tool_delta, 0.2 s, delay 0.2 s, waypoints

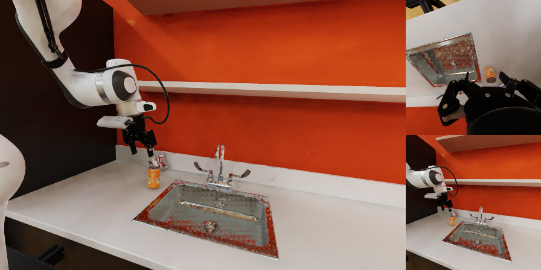R -224 210 660, 16 97 16, -87 7 48, 88. Camera 414, 1 17 98, 100 -6 0

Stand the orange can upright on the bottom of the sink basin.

R438538548499499500500
